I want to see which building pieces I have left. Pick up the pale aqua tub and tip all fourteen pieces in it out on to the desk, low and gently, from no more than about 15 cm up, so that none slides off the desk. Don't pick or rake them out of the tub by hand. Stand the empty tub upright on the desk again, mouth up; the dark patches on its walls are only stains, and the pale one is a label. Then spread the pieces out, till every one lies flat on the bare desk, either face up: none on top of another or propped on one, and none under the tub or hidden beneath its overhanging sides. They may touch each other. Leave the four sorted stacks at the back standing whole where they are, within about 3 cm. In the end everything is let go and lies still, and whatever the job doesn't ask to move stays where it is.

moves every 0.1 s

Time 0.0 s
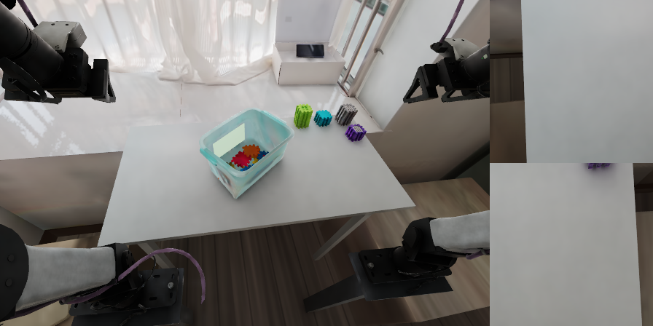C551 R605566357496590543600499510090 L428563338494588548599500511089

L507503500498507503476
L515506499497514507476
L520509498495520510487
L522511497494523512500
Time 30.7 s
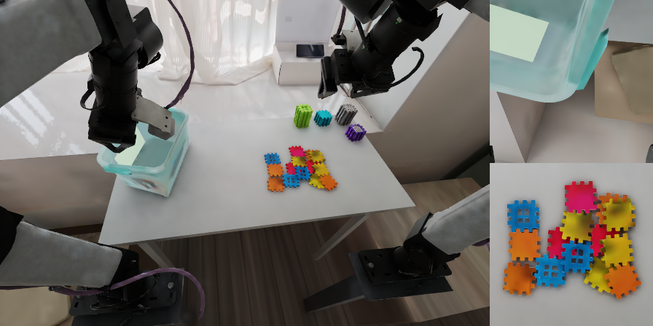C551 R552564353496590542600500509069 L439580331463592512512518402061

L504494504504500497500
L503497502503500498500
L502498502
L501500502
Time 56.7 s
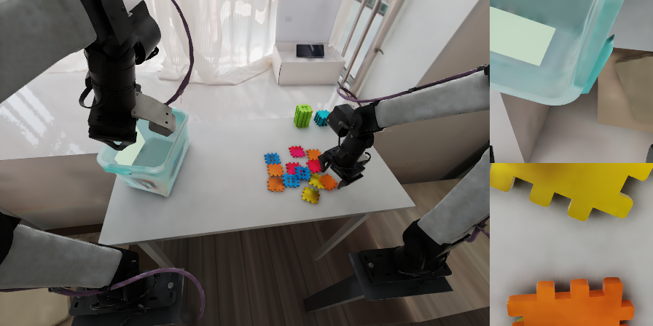C551 R576637349499600500551501414067 L440578331465593515513521403061

R502507501
R503505501
R503504500
R503504500
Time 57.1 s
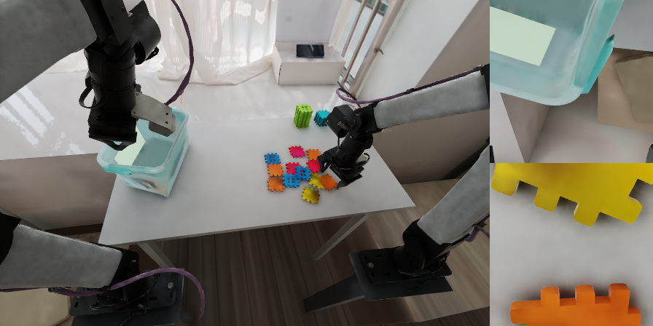C551 R575638349499600501551501414067 L440578331465593515513521403061

R503504499
R503504499
R502502500
hold
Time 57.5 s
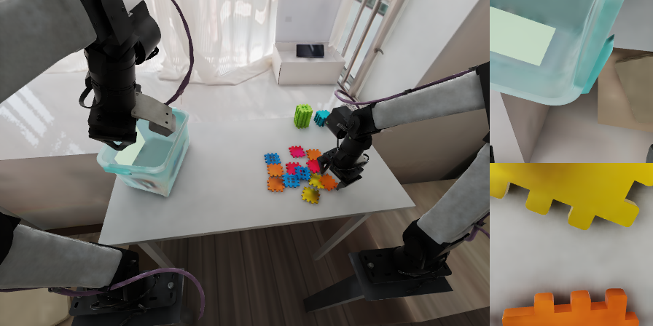C551 R576639349499600499551500414067 L440578331465593515513521403061

hold
hold
R501500500500500500461
R501500500500500500461
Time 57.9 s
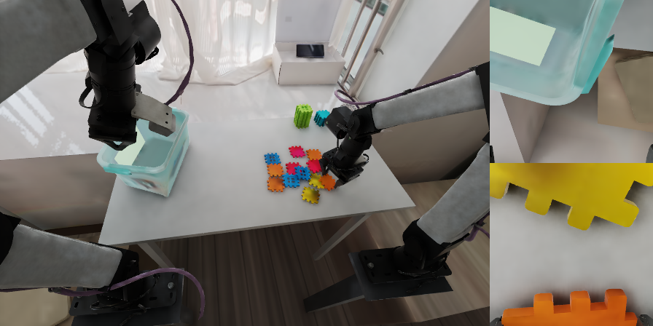C551 R576639349499600499551500414047 L440578331465593515513521403061

R501500500500500500478
R501500500500500500486
R501500500500500500486
R501500500500500500486
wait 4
R500482500500494500490
R500464500500489500490
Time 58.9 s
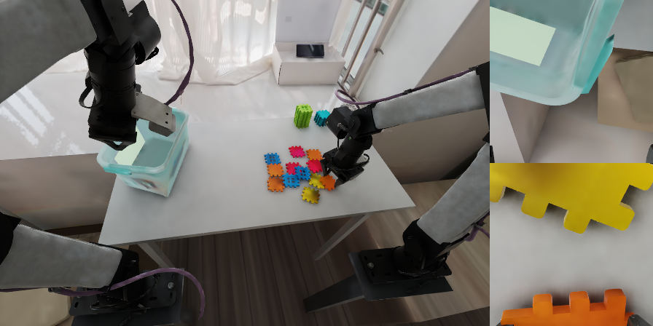C551 R576638348500600498552498415043 L440578331465593515513521403061

R501456499500483500490
R501453501502478500490
R505468493500475500490
R509483487498473499490
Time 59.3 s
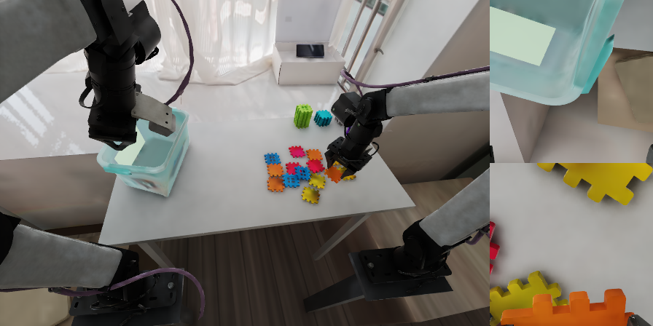C551 R576628349499600500565501424043 L440578331465593515513521403061

R511495485498473499490
R510502485500472500490
R509506487500473500490
R505506493502473501490
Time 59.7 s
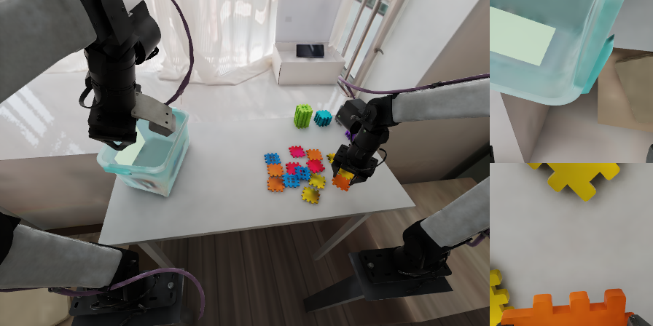C551 R580630343501600495583497444043 L440578331465593515513521403061

R501507502504480502490
R499509505504487502490
R498508507504493502490
R497508507504496501490
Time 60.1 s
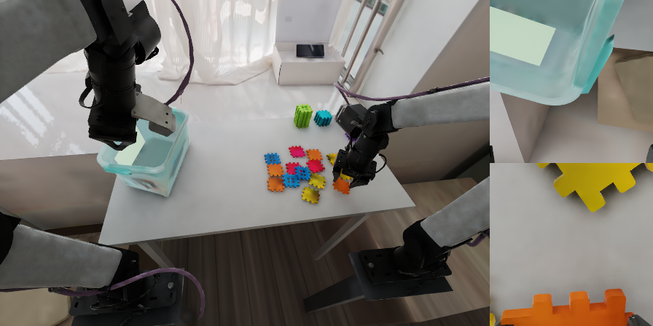C551 R581633343500600497589498455043 L440578331465593515513521403061

R497508505503497501490
R498509504
R498508504
R497509504
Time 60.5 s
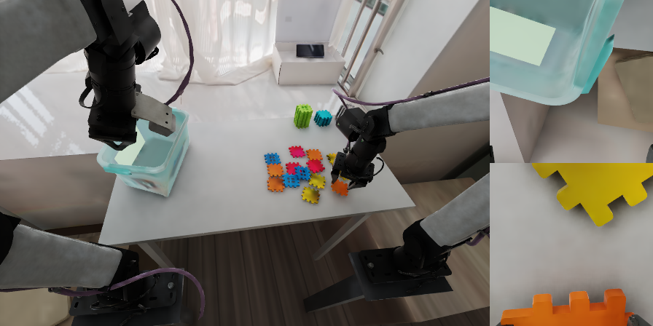C551 R581636343500600498590499456043 L440578331465593515513521403061

R497508503
R498505503
R498502503
R498500503
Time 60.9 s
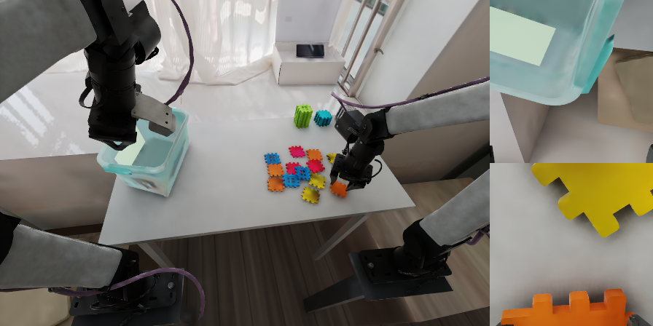C551 R581637343500600499590499456043 L440578331465593515513521403061

R498500502
R498500502
R498500501
hold
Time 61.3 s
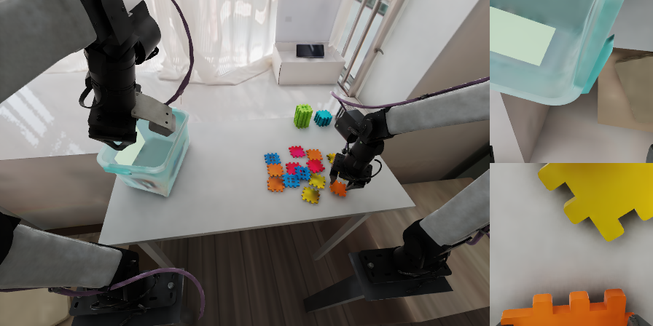C551 R580637344500600499590500456043 L440578331465593515513521403061

hold
hold
R500484500500495500526
R500468500499489500526
R498463502500482500519
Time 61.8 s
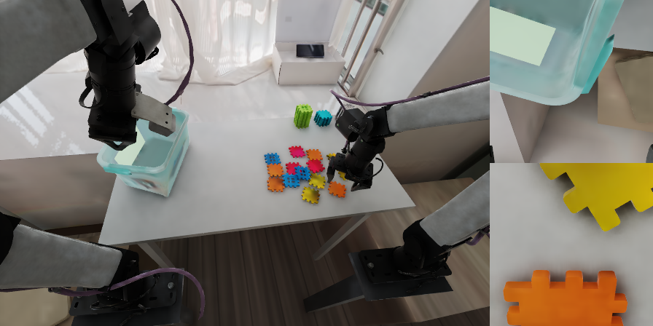C551 R581634344500600498592499462067 L440578331465593515513521403061

R495462504501477501500
R493475501500474500500
R490484499498472500500
R487489501499471500500
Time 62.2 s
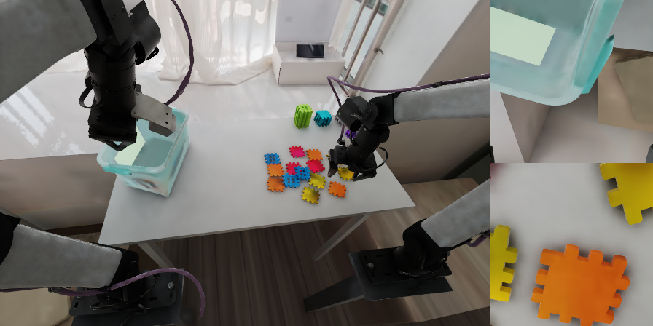C551 R578628345500600499599500485068 L440578331465593515513521403061

R486491505500471500500
R485494506500471500500
R485495506499471500500
R485495506500471500500
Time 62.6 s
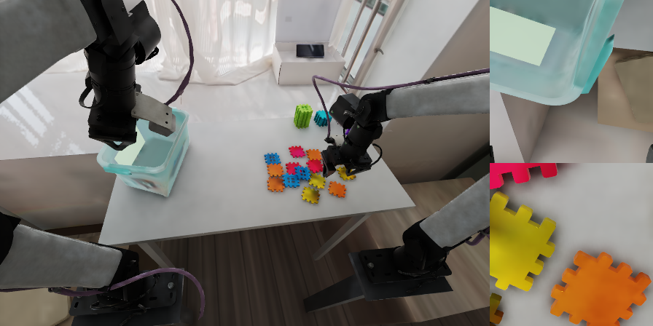C551 R574627347500600499599500513068 L440578331465593515513521403061

R485495507500471500500
R485495507500471500500
R485496507500471500500
R485496507500471501500
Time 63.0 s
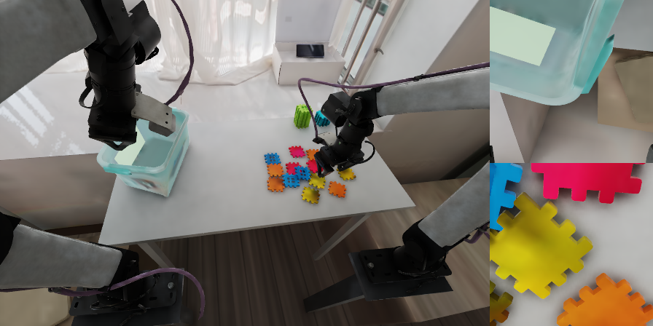C551 R570628348501600499592500540068 L440578331465593515513521403061

R485496506500471501500
R484496507500471501500
R483497507500471501500
R483497507500471501500
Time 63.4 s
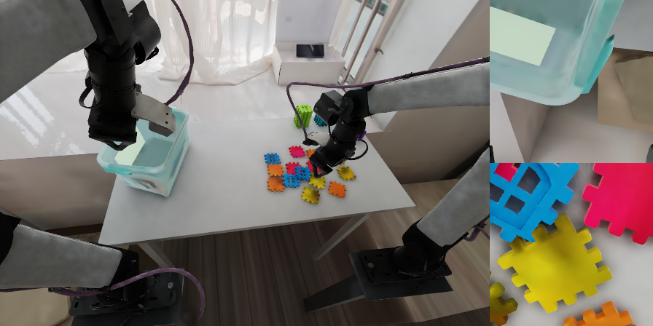C551 R567628350501600499580500560068 L440578331465593515513521403061

R483498506500471501500
R483498507500471501500
R483498507500471501500
R483498507500471501500
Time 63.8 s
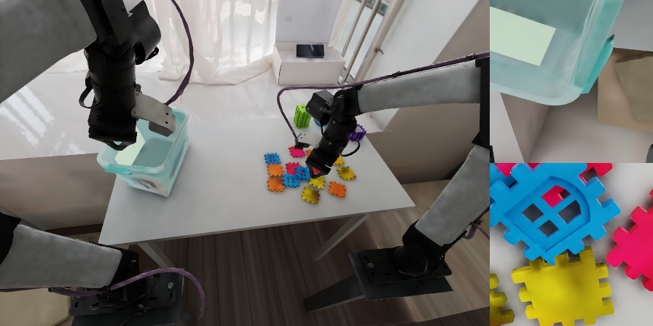C551 R562629352501600499557500582068 L440578331465593515513521403061

R483498507500471501500
R483499507500471501500
R482499507500471501500
R483500506499470501500
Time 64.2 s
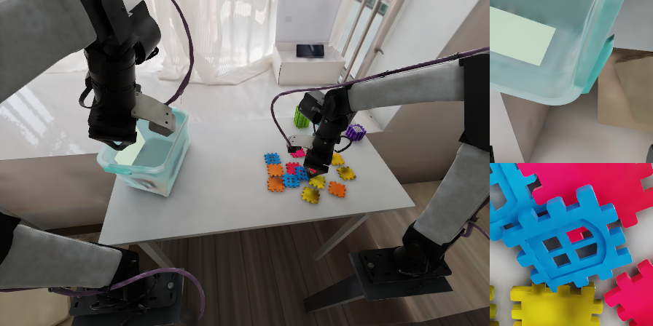C551 R558630354501600500533500595068 L440578331465593515513521403061

R482500507499470501500
R485500505499471501500
R487499503499472501500
R491504501499480501500
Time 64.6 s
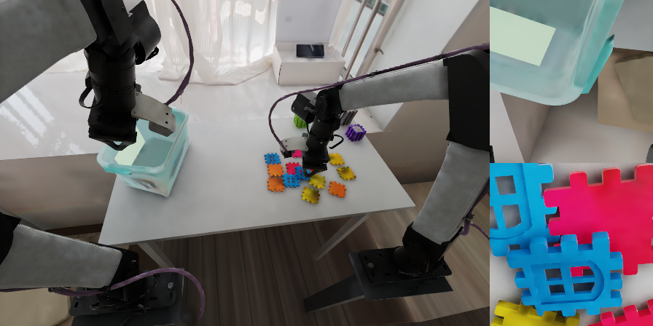C551 R555631356501600500509500600068 L440578331465593515513521403061

R493508501500488501500
R494510501500494501500
R494511500500496501500
R496510498
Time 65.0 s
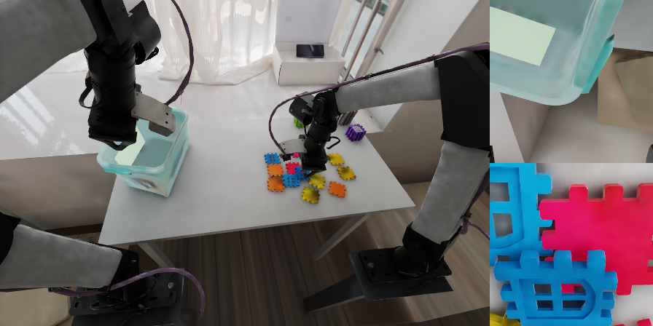C551 R554634357502600501499499600068 L440578331465593515513521403061

R497510497
R497510497
R497510497
R497510496
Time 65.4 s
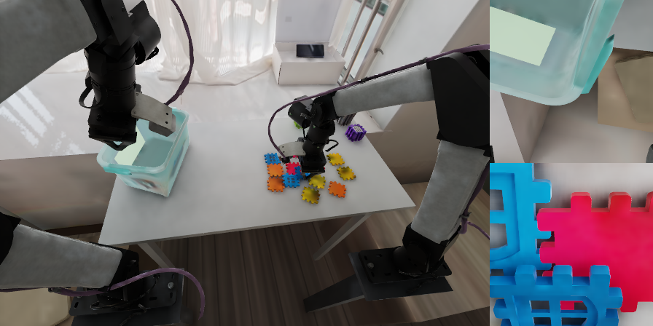C551 R554636357502600501499499600068 L440578331465593515513521403061

R497507496
R497504497
R497502497
R497502496
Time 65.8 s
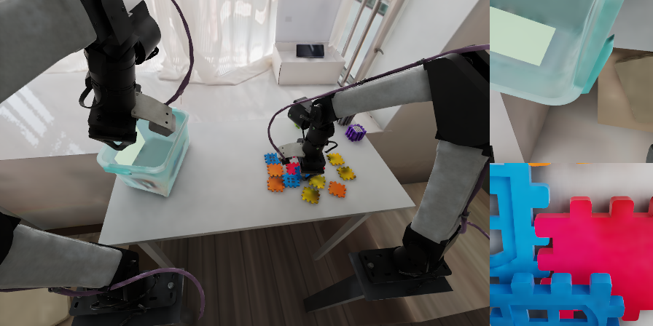C551 R554637357502600501498499600068 L440578331465593515513521403061

R497502496
R497502496
R498502496
R498501497
R499500497
R499500498
R499500498
